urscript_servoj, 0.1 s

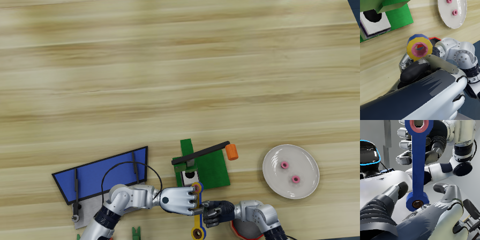R joints -11 -27 18 1 50 52 57, 188 -7 153, -31 62 72, 24 79 -57, 33, tips 13 72 137, 14 117 135, -1 78 86, -15 79 84, -29 84 78. L joints -38 53 -32 -5 58 -61 29, 206 11 189, 4 -59 -81, -23 -79 57, 15, tips -4 85 130, -7 113 131, 4 82 83, 18 84 81, 32 88 73. Camera 71 45 1030, 43 0 -90, -5 -100 -2
servoj([-0.1929, -0.4747, 0.3141, 0.0205, 0.8706, 0.9136, 1.0032]) # right
rq_move(165) # right
set_thumb([0.013, 0.072, 0.137]) # right
set_index([0.014, 0.117, 0.135]) # right
set_middle([-0.001, 0.078, 0.086]) # right
set_ring([-0.015, 0.079, 0.084]) # right
set_little([-0.029, 0.084, 0.078]) # right
servoj([-0.6715, 0.9211, -0.5559, -0.0841, 1.0179, -1.0664, 0.5015]) # left
rq_move(212) # left
set_thumb([-0.004, 0.085, 0.130]) # left
set_index([-0.007, 0.113, 0.131]) # left
set_middle([0.004, 0.082, 0.083]) # left
set_ring([0.018, 0.084, 0.081]) # left
set_little([0.032, 0.088, 0.073]) # left

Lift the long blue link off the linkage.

servoj([-0.1851, -0.4588, 0.3063, -0.0312, 0.9005, 0.9509, 0.9577]) # right
rq_move(167) # right
rq_move(255) # left
